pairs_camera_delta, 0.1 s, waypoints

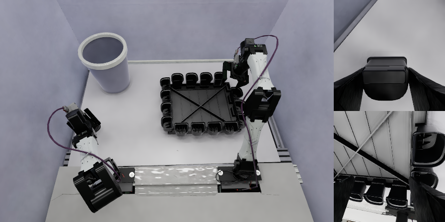R 336 -144 989, -20 31 93, 97 20 14, 86. L -406 65 947, -42 -29 86, 78 -61 17, 63. Camera 960, -1 -49 -87

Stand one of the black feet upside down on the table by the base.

R: position x=+65 y=+8 z=+35 rotation rx=-1.1 ry=+6.3 rz=-11.5 grip=+1 | L: position x=-40 y=+37 z=+14 rotation rx=-9.7 ry=-4.1 rz=+1.0 grip=-41
